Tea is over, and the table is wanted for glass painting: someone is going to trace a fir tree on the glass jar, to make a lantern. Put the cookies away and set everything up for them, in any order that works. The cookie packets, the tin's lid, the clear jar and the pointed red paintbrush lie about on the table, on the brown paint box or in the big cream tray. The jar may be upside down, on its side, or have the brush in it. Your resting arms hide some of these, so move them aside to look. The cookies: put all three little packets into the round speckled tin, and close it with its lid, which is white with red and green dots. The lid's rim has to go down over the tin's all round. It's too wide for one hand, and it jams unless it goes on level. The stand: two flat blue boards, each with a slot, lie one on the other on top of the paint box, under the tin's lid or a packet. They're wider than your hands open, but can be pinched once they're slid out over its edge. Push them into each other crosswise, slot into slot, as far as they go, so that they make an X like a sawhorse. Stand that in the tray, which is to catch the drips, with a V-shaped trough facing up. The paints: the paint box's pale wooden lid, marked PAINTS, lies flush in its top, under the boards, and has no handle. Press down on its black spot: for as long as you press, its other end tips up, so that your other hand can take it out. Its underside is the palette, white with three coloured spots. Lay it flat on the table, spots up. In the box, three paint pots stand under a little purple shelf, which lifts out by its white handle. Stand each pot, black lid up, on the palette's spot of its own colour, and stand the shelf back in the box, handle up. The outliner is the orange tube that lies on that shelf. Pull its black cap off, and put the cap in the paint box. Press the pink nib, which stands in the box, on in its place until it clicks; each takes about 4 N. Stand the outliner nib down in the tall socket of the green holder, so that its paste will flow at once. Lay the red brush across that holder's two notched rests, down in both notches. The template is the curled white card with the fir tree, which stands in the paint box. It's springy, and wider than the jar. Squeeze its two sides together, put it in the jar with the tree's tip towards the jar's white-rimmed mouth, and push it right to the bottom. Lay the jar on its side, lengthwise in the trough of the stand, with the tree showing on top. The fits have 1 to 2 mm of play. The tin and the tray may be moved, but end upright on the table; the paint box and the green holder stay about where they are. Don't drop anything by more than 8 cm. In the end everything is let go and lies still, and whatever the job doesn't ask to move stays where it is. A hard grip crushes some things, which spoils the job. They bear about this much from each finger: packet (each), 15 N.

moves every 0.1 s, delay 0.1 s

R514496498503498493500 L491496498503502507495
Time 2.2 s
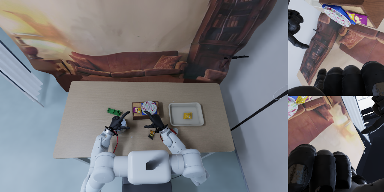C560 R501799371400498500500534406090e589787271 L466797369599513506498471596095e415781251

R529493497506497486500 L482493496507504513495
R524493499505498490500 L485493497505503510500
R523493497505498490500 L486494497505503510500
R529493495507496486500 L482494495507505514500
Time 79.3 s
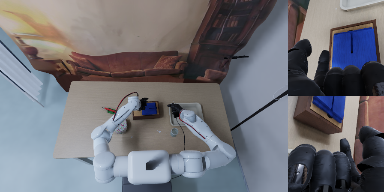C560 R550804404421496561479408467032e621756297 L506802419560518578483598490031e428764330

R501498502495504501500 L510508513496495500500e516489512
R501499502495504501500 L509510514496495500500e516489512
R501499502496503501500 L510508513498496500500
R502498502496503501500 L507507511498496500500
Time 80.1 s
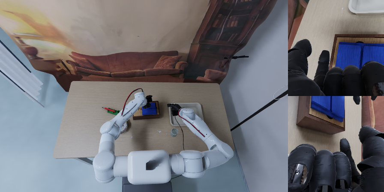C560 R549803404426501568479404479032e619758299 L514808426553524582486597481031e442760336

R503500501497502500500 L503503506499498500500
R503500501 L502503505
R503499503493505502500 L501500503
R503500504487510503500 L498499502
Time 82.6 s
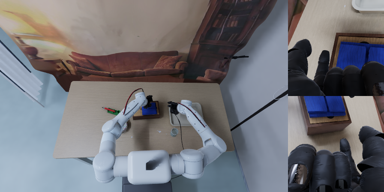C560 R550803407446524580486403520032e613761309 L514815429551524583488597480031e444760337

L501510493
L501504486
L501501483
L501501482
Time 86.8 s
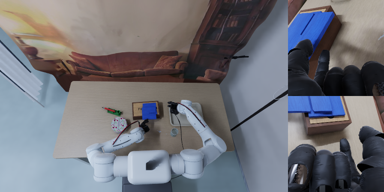C560 R550803407446524580486403520033e613761309 L505828384534500594500600500028e416780304

L498498515501499500474
L499499506501499500474
hold
hold
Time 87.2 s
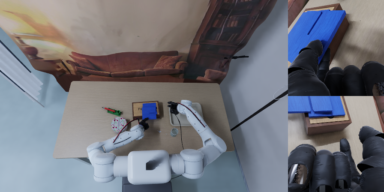C560 R550803407446524580486403520033e613761309 L504827386533500594500600500006e416779305

hold
L501491492
L501482485
L502478482
L502478482
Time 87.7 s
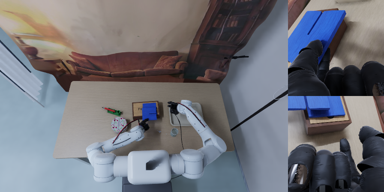C560 R550803407446524580486403520033e613761309 L505822382533500594499600500006e415779304

L501486489
L500495496
hold
hold
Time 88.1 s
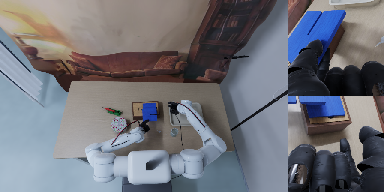C560 R550803407446524580486403520033e612762310 L505819379533500594500600500006e413778303

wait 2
R487502506 L493496499504501503498
R473504512 L487493497509503505498
R466504513 L485493495510504505498
R467504514e482502522 L486494494509504505498
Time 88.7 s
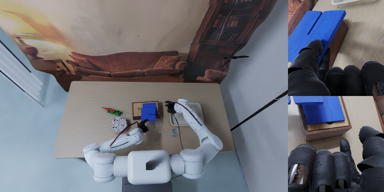C560 R541805411445524580487403520033e607764315 L500816378536492593494599511006e410777302

R467505515e482499523 L486494495510504506498
R467504514 L486494495510504506498
R467504514 L485494494509504506498
R468505515 L485493495510504505498
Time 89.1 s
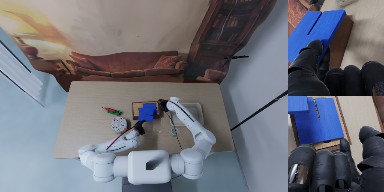C560 R527807416445524580487403520033e597765323 L494813376543482589486596526006e403773299

R468505514 L485493495510504505498
R468505514e476497519 L485495494509503506498
R468505515e475495519 L485494495510503506498
R468504515 L486494495510504505498
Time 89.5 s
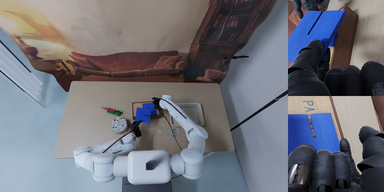C560 R514809422446524580487403520033e586766330 L488810375549473583480589541006e397769296

R467504514 L485495495509504506498
R467504514 L484494495509504506498
R468505514 L484494495510504505498e488491488
R482503509 L481493495512504507498e487489486
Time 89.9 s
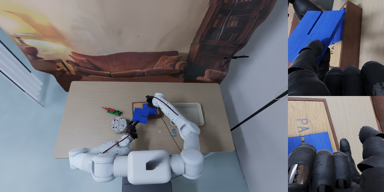C560 R500811427445524580487403520033e576764335 L482806373556465575476580555006e392764292

R496501503 L477492495514504508498
R503500502 L485496497508503505498
L487499496506502505498
L487494496509503506498
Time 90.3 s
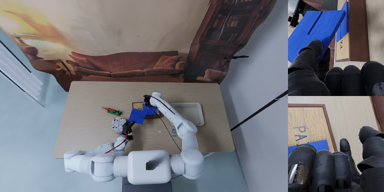C560 R499811427445524580487403520033e572764337 L475803371563460566472568568006e388759288

L485496497509503506498
L491499498505502503498
L492500498504501502498
L492498498505502503498
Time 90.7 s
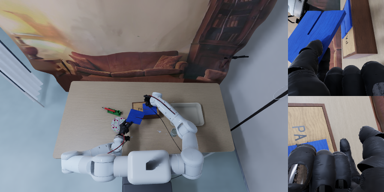C560 R499811428445524580486403520033e572764337 L471801370568457560471559575006e386756287

L492499499504502503498
L493498499504501503498
L493498499504501503498
L492498499504501502498
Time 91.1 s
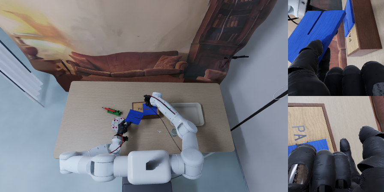C560 R499811428446524580486403520033e572763337 L468800369571456555470553580006e385754286

Re503496502 L493499499503501502498
Re503496502 L496501499
hold
hold
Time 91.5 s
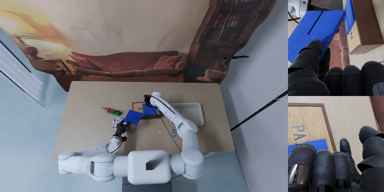C560 R499810428445524580486403520033e573763337 L467800369572456554470550581006e384753285

hold
hold
hold
hold
hold
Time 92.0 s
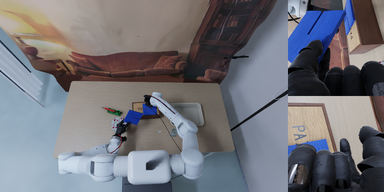C560 R499811428446524580486403520033e572763337 L467800369572456554470550581006e384753285

hold
R499511500
R499523501
R500525499
R500521498
R499511492
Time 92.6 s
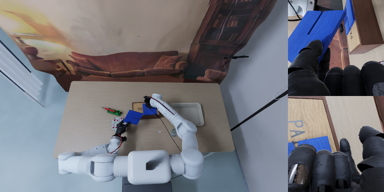C560 R499818429446524581487403520033e572764336 L467800369572456554470550581006e384753285

R500505484
R500502481
R499501482
R499502481
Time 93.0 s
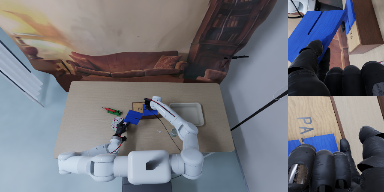C560 R499819423446524581487403519033e575766334 L467800369572456554470550581006e384753285

R500503480
R500503480
R500504480
R499493488
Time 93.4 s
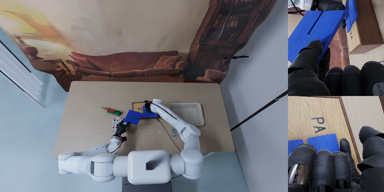C560 R500818417446523581487403519033e579768331 L467800369572456554470550581006e384753285

R499483496
R506484488502500502500
R513491476505500503500
R514502467505500503500
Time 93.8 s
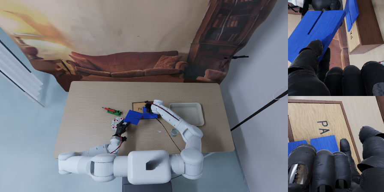C560 R503814411446521582489402517033e585769327 L467800369572456554470550581006e384753285

R512501466505500504495
R513500465505499504495
R514500467505499503500
R514500467505500503500
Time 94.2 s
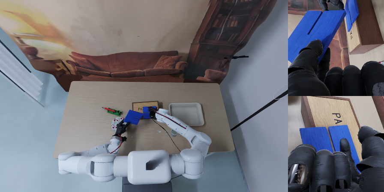C560 R509814399445511583494401509031e598771316 L467800369572456554470550581006e384753285

R514499465505500503500
R513500466504499503500
R512505467504500503495
R512509468504501503495
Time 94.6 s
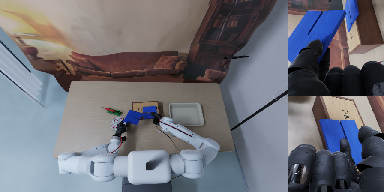C560 R516813387446502584498400501027e608769305 L467800369572456554470550581006e384753285

R507509475
R502515485500501501500
R499518493e495509490
R499522492499502500500
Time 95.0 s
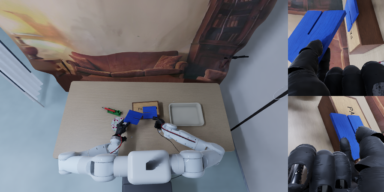C560 R518819380447499585501400499025e611768299 L467800369572456554470550581006e384753285

R500514495
R500511497
R500511498500501500500
R499511498
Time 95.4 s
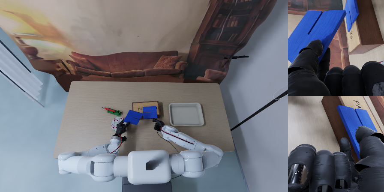C560 R518823380449499586500400499025e610771297 L467800369572456554470550581006e384753285

R498510497499501500500
R499509498
R500509498500501500500
R500508499500502500500
